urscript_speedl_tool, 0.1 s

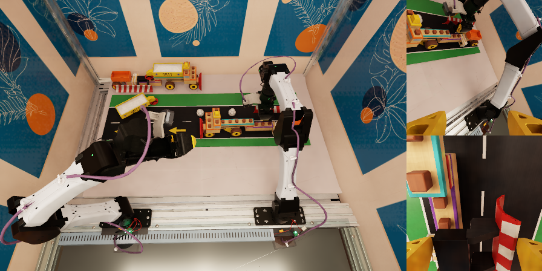R 268 841 617, 0 100 -1, -2 1 100, 70. L -50 584 320, 77 44 46, 61 -70 -36, 48. Camera 943, 0 87 50, 100 0 0

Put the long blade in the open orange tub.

speedl(in_tool([-0.002, -0.005, -0.001, 0.00, 0.00, 0.00]), a=5) # right
rq_move(175) # right
speedl(in_tool([0.000, 0.000, 0.000, 0.00, 0.00, 0.00]), a=5) # left
rq_move(120) # left
